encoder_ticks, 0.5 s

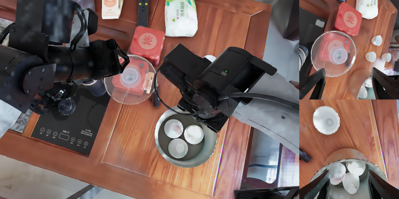R joints 42 107 93 -81 6 83, 255 -102 133, 1 -14 -99, -64 -76 11, 56. L joints -22 94 86 -50 16 -32, 366 111 208, 35 -45 -82, -1 -88 48, 71. Camera 173 38 630, 24 -2 -97, -6 -100 1
2530,3271,3107,1126,2120,2988,56,1796,3122,3023,1480,2234,1688,71

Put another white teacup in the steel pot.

2426,3342,3173,1160,2076,2576,56,1796,3122,3023,1480,2234,1688,72
